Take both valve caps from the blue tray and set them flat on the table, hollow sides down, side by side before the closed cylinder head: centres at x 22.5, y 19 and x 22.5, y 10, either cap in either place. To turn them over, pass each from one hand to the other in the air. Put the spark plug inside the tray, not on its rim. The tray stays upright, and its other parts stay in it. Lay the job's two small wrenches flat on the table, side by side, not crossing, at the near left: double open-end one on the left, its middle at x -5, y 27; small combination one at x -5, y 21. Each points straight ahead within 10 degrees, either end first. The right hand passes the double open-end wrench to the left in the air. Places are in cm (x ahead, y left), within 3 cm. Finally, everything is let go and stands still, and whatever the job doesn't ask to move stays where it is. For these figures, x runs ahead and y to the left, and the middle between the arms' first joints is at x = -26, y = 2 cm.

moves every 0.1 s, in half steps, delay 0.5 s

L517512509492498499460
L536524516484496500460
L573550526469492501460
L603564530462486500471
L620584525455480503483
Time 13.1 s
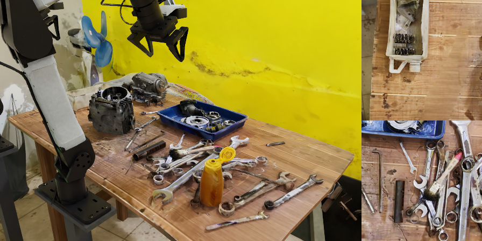C523 R487540455530588536579499438098 L382540539532587537576499436098

L627596516453474505500
L628604498454472509500
L625610487455470513500
L618614472459470518500
L613620465462470520500
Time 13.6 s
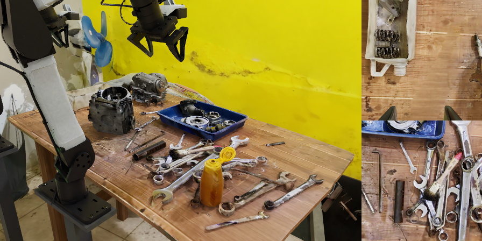C523 R487540455530588536579499438098 L394551544527594521578491438032

L598616457468470521500
L587612451472470522500
L563584457481474517500
L548560465486480514500
L529526480493486505500
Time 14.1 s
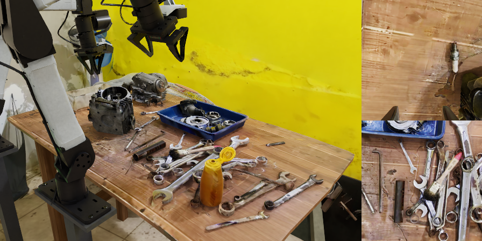C523 R487540455530588536579499438098 L419577543513599494587486452031

L519506493498490502500
L513498496500494498500
L512498498
L511500496
L509500495
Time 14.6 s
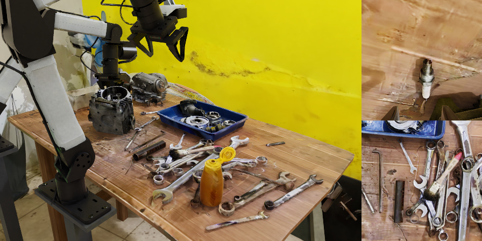C523 R487540455530588536579499438098 L432598535499598479593493465031

L509498495
L509500497
L504500499
hold
hold
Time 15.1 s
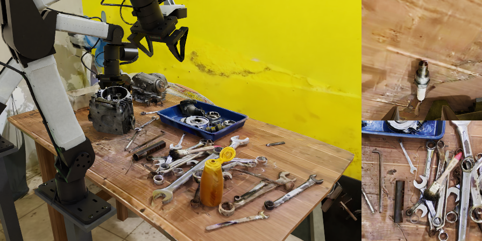C523 R487540455530588536579499438098 L433599535499598479594494468030

hold
L499518496494498499500
L499536492490498496500
L493560483484496496500
L482576473480494497500
L480566473484496500500
L483548477488498500500
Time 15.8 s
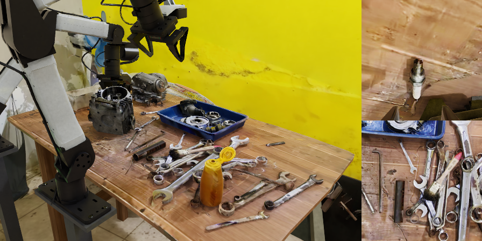C523 R487540455530588536579499438098 L434598534500598479595493468030

L486534484494498501500
L488530486
L485522490
L487512494
L486508496
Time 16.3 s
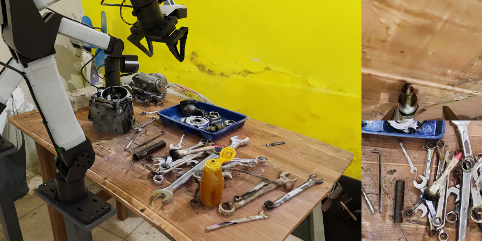C523 R487540455530588536579499438098 L435610531505596472595487470030

L488506496
L488506496
L488506496
L488506496
L488506496
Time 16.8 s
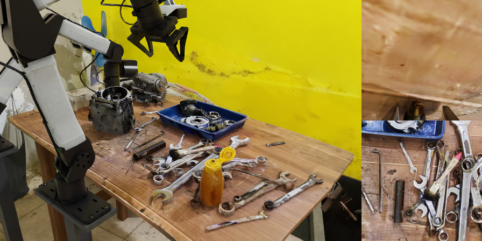C523 R487540455530588536579499438098 L434614530505596471595486471030

L488506496
L489506494
L491506495
L489506494
L491506495
L491506495496500501477
L491506495496500501477
L490482500498500500490
L487460506500500500491
L532442513515504484491
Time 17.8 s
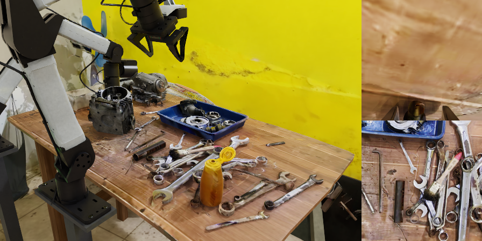C523 R487540455530588536579499438098 L434614530506596471595486471030

L581424527532508464490
L635404531545510444490
L663386517553512435490
L672374501550510437490
L663372493544508440490
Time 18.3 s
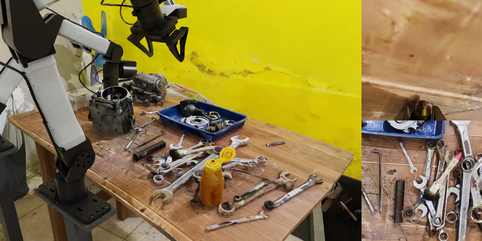C523 R487540455530588536579499438098 L433614528503595469595488472017

L661384493537504447490
L663390495530500452490
L656428496522498465490
L641482490514498478490
L596520493507496491490
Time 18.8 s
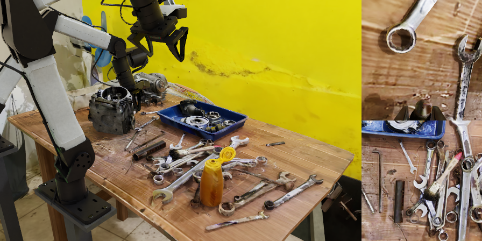C523 R487540455530588536579499438098 L456606531532594490586467460017

L561524497507496497490
L532498505507494497490
L521474511507496493490
L513466508507496493490
L511472506507498495490
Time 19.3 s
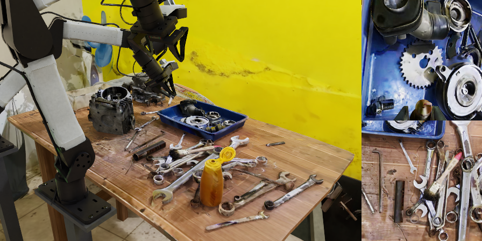C523 R487540455530588536579499438098 L492592527560580503570450449017

L509476505507498497490
L509476505507498495490
L508484503505500497490
L504492501
L504492501
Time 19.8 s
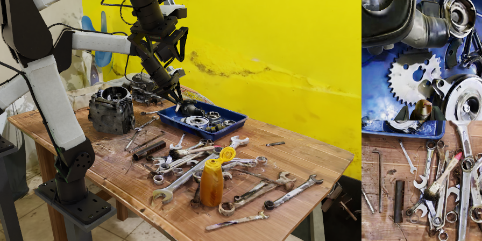C523 R487540455530588536579499438098 L497596526559581503571450450017

hold
L498506500
L498508500
L498506500
hold
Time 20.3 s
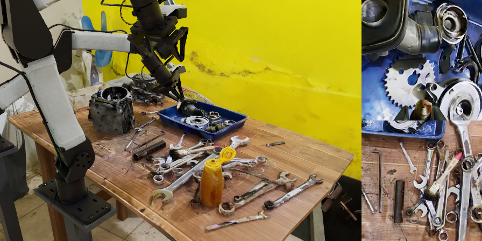C523 R487540455530588536579499438098 L498593527561579506571450450017

hold
hold
hold
L500516500
L502530500
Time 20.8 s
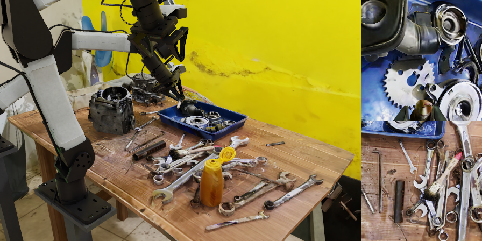C523 R487540455530588536579499438098 L498593527560580506571450450017

L498554498
L492570497
L488562496
L490542496
L494516497
L496502497
L496496497
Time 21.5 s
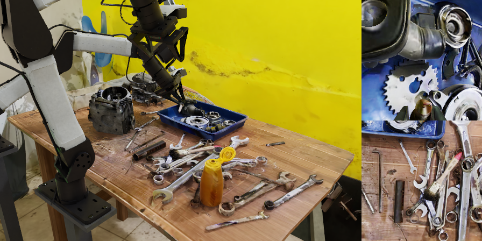C523 R487540455530588536579499438098 L499599527561579506570449450017

L496494497
L496494497
L496494497
L496490497502500498514
L496490499502500500510
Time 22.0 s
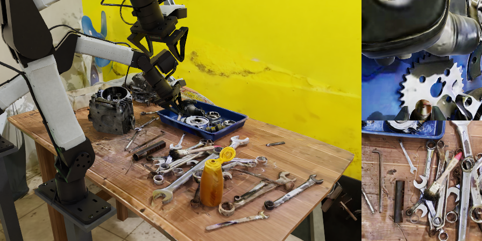C523 R487540455530588536579499438098 L498607527560580506571450450017

R505506517497498504460 L496470499500500500507
R511512536495498505460 L504438501
R521524572490496511460 L503394521493492483500
R525526601490496511465 L505356543485486469500
R519538622486496510477 L482338566467476454500
R512550631484498510493 L457328593450468444500
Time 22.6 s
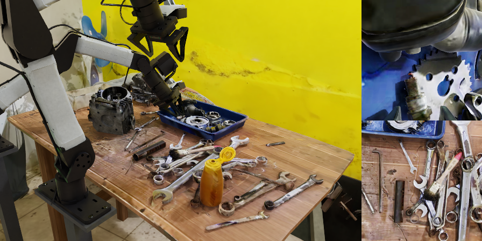C523 R487540455530588536579499438088 L497609527558581505572451450027

R501560634483498507500 L420340595438466444500
R492566628483500505500 L401360578429472446500
R479574622481500503500 L388380543429484450500
R472578617482500501500 L383386520429494450500
R462584612482500499500 L370392502434500455500
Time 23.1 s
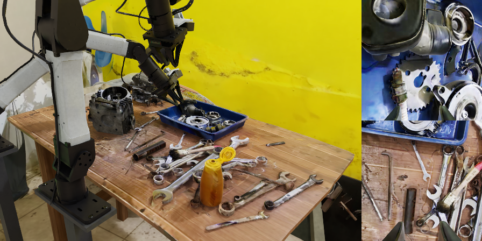C523 R490550473518594529582501443025 L495594531567574502568439458027

R455590604484500498500 L362394491438506456500
R447594595484500496500 L354404473443510461500
R439598592485500494500 L351416458445516465500
R441592582487500492500 L359436446450520472500
R443588570487500492500 L370450441455522477500
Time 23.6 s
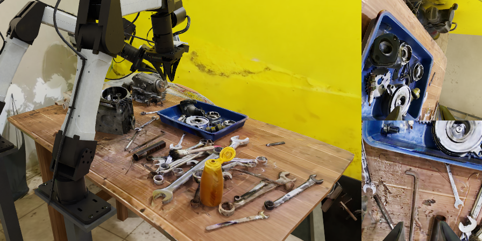C523 R486569501510598515586499449025 L474569549590544497544410497027

R458562548491500491500 L399468444464520484500
R470542536495502491500 L425478452471518491500
R489516521501504492500 L456486469479514495500
R500500514503504492500 L476488484486510498500
R503496509501502494500 L487492494490506498500
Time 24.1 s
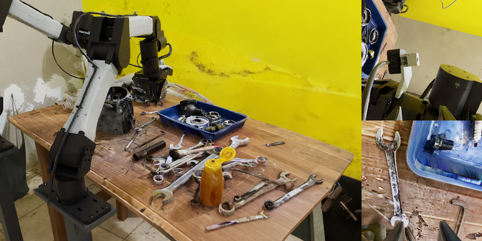C523 R472592519509600501588493454025 L445553546598516488519404521027

R503496509 L488494498494504499500
R502494510 L490494500
R501498508 L490494502
R501500504 L491494503
L496496501
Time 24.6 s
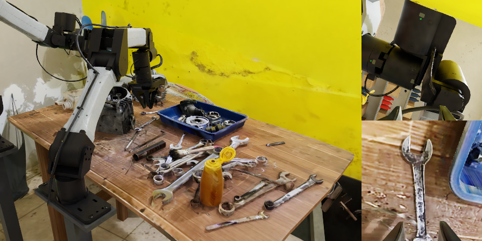C523 R466600523511599497588489454025 L434550539597508479515406532027

L498496500
hold
hold
hold
hold
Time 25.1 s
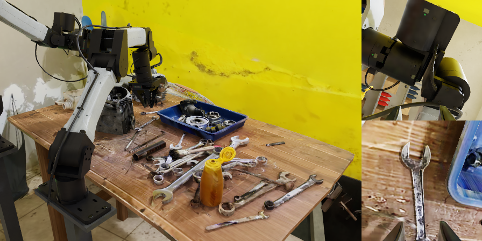C523 R467600525513599498588488454025 L433550539597508478515407534027

hold
R498516500500496502500
R498534498498492502500
R498558490493488503500
R497568483491484505500
R499558484493486503500
R500544486495490503500
R502530488497492504500
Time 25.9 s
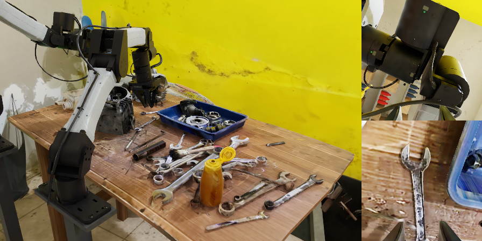C523 R467601525513599498588487454025 L433549539597507477515407534027

R504526490500494502500
R502518490
R500510488
R500510488
R502510488
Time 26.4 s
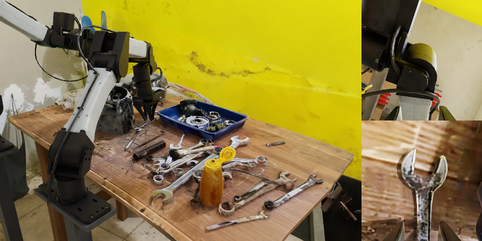C523 R467613524513599495590486459025 L433549539597507477515407534027

R502510488
R500510488
R498510490
R498510490
R500510490
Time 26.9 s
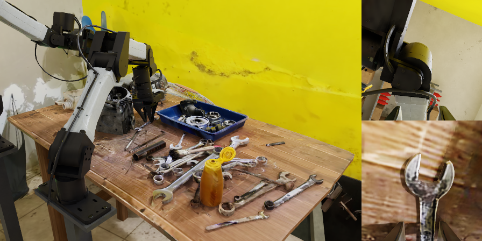C523 R466614524513599497591487460025 L433549539597507477515407534027

R500510490
R500510490
R500510490
R500510490
R499510492
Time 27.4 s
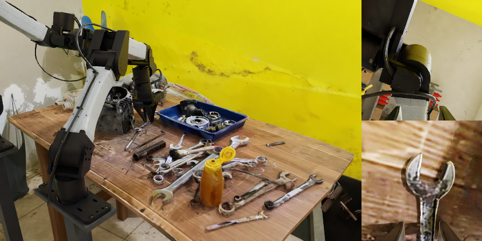C523 R466614524513599498591487462025 L433549539597507477515407534027

R499510492
R499510492
R499510492
R499510492
R499510492
R499510492
R499510492
R499508492495500503476
R499508492495500503476
R505492495496488501491
R509478497496476501491
R513450506502456502491
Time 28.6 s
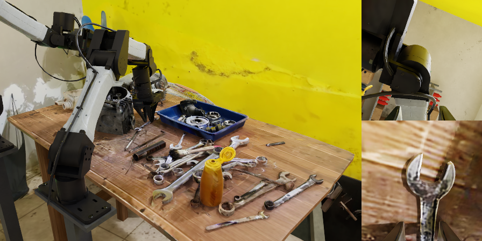C523 R466614524513599498591487462025 L433549539597507477515407534027

R517422523510442504491
R507418560535476520491
R494422590559514536491
R481424598567546553491
R468410590564560567491
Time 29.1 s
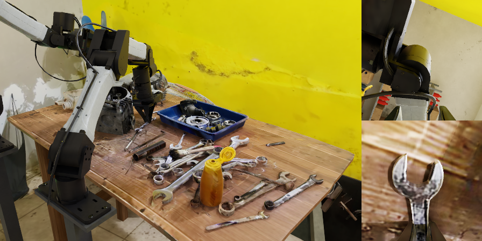C523 R466614522512599494594487469010 L433549539597507477515407534027

R463382583563564579491
R461358583561564587491
R459338570556558596491
R460324559553550603491
R460308536548538611491
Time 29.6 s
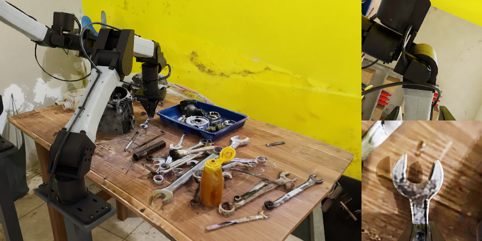C523 R468611530497599514595507470010 L433549539597507477515407534027

R461294518543526616491
R459280488534508619491
R456270459528492622491
R441282450522476607491
R425300446512466593491
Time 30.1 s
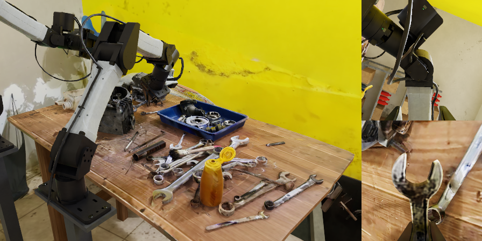C523 R467600543469581550566556450010 L433549539597507477515407534027

R416344467504468563491
R420382481497474544491
R437412490498482524491
R455426489500486514491
R476430486505492507491
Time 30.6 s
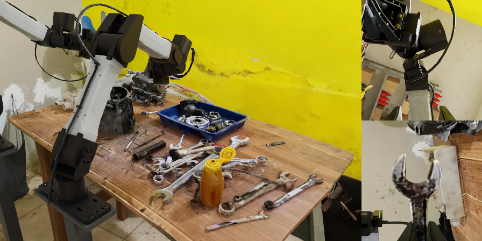C523 R465571543435529570503593464010 L433549539597507477515407534027

R484428487510492502491
R486428488510494500491
R486426488512494498491
R489430490515494496491
R493446495513496496491
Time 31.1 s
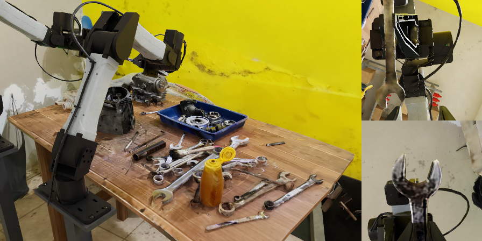C523 R456563543424515564484590460010 L433549539597507477515407534027

R496470501509498497491
R497490504
R499498504
hold
hold
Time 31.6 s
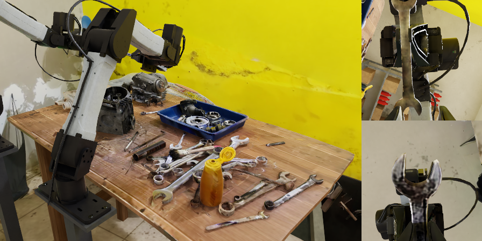C523 R455556541423513563484591462010 L433549539597507477515407534027

hold
hold
R502504502
R502504502
R502504502
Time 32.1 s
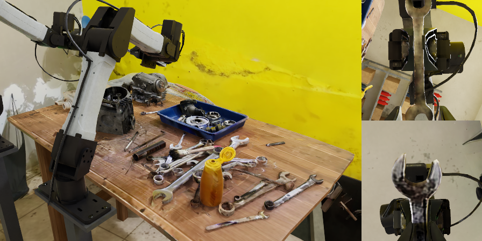C523 R454554541423511562484592464010 L433549539597507477515407534027

R502504502
R502504502
R502504502 L521502495
R502504502 L542502490
R502504502 L563506488
R502504502 L580518482493500505500
R500506502 L573528487489498506500
R500506502 L564530492489498506500
R500506502 L541524498491496507500
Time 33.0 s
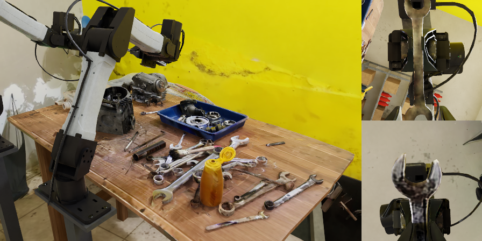C523 R454553541423511562485592464010 L433548539597507478514406532027

R502506500 L526522500491498507500
R500506500 L516520499491500505500
R500506500 L515520496491500505500
R500504500 L515520496491500505500
R500504500 L515520496491500505500
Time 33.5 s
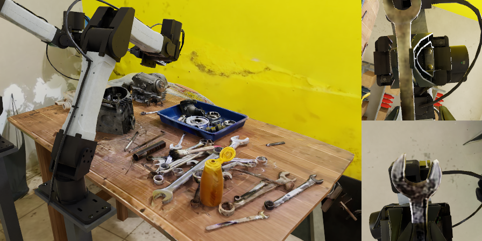C523 R454553541423511562485592465010 L444548536597506477513405529027

R498504500 L513518496493502505500
R498504498 L506512499
R500504500 L502504500498500502474
R500504498 L500502498498500500474
R500506498 L500500498500500500491
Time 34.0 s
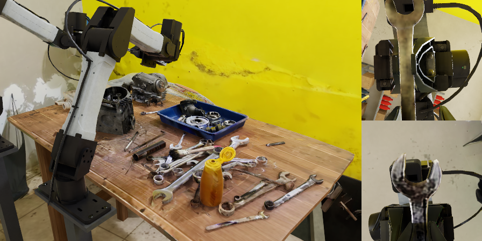C523 R454553541423511563485592465010 L446549536597507479513406531027

R500506498 L498500498500500500491
R498506498 L498500498500500500491
R498506498
R500506498
R498506498
